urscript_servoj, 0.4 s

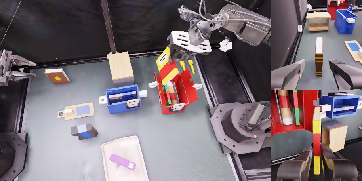R joints -47 -20 25 13 63 39, 215 -210 236, 13 42 -90, -3 91 42, 11. L joints 102 15 34 -68 79 140, 332 337 116, 0 -94 -34, -100 1 -2, 42. Camera -122 -38 732, 43 -6 -90, -14 -99 0
servoj([-0.8157, -0.3497, 0.4311, 0.2340, 1.0911, 0.6845]) # right
rq_move(204) # right
servoj([1.7797, 0.2697, 0.5905, -1.1820, 1.3762, 2.4350]) # left
rq_move(57) # left

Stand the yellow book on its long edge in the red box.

servoj([-0.6788, -0.3812, 0.4228, -0.0117, 1.2568, 0.8931]) # right
rq_move(255) # right
servoj([1.7720, 0.4294, 0.6000, -1.2212, 1.3152, 2.5860]) # left
rq_move(53) # left
